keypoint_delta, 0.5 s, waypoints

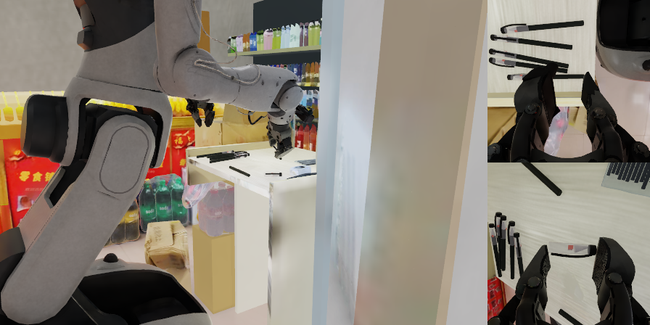R 107 216 1192, 2 77 64, 55 53 -65, 48. L -133 144 1300, 28 85 -45, -85 0 -53, 23. Camera 265, 0 21 98, 100 0 0

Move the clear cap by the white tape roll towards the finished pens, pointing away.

R506503499495496499483490516 L500500500496500498504500503
